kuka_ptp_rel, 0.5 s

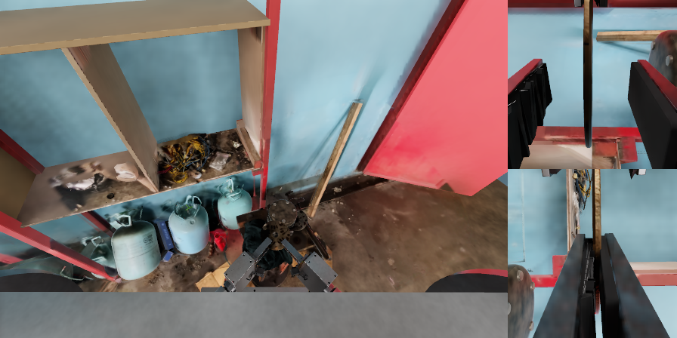R joints 70 -78 -113 -93 13 -15 -106, 312 -105 230, 77 64 -1, 0 0 100, 3. L joints 86 86 -14 -73 95 51 -16, 311 -43 230, 74 -67 0, 0 0 -100, 37. Torso joints 43. Base. Camera 61 -1 929, 64 0 -77, 0 -100 0

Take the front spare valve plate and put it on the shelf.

R: PTP_REL {A1 0.00, A2 0.00, A3 0.00, A4 -0.03, A5 0.00, A6 -0.01, A7 0.12}
R: GRIP(32.0)
L: PTP_REL {A1 -0.02, A2 0.04, A3 0.01, A4 0.02, A5 -0.03, A6 0.00, A7 0.35}
L: GRIP(0.0)
